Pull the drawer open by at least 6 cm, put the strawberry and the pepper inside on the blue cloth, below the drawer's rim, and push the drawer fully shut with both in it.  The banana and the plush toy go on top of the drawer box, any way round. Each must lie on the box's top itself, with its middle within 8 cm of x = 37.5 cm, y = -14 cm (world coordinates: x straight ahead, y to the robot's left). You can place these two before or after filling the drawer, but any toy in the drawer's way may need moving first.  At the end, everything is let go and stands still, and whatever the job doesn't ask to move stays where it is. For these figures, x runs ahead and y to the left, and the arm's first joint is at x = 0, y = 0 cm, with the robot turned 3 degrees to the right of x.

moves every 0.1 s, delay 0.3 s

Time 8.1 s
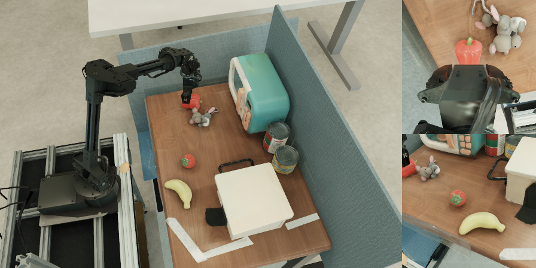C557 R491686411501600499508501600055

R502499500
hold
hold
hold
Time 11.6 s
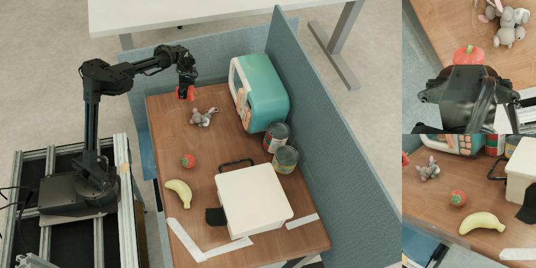C557 R486688414503600499508500600040

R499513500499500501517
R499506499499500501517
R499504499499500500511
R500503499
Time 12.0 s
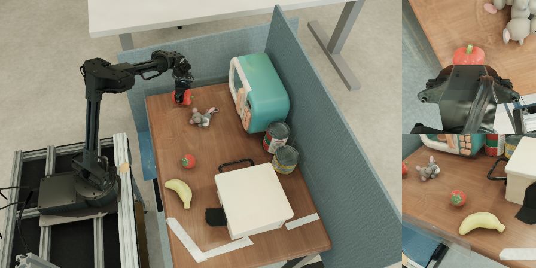C557 R485693415502600499508501600044

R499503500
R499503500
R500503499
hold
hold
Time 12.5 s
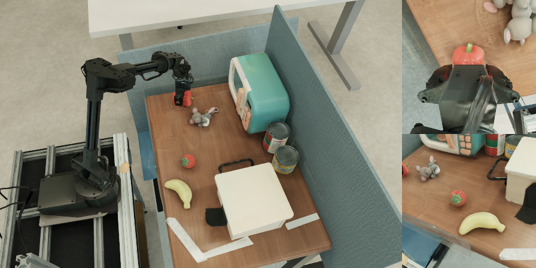C557 R485693415502600498508501600055

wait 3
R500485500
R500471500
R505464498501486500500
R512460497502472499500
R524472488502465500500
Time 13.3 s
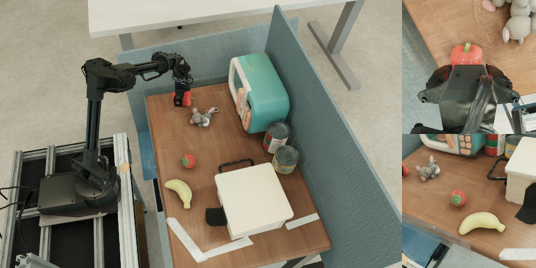C557 R484692413500600495508505600055

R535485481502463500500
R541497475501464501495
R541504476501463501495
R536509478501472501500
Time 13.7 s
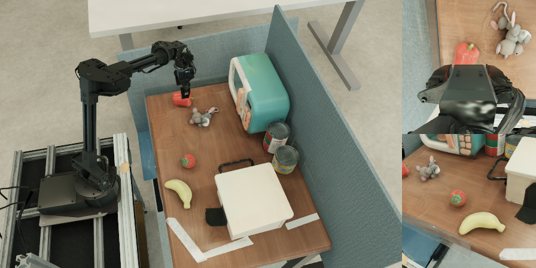C557 R491681410505600497456504590055

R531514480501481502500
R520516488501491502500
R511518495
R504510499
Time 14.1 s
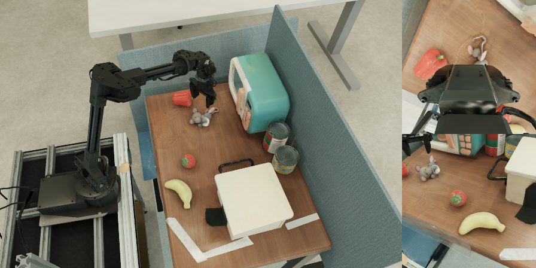C557 R504684401504600499420504560051

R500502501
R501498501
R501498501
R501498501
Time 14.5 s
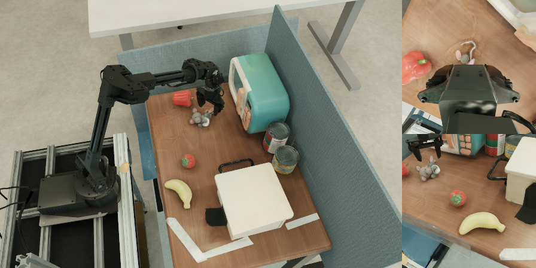C557 R507688400504600499420504560051

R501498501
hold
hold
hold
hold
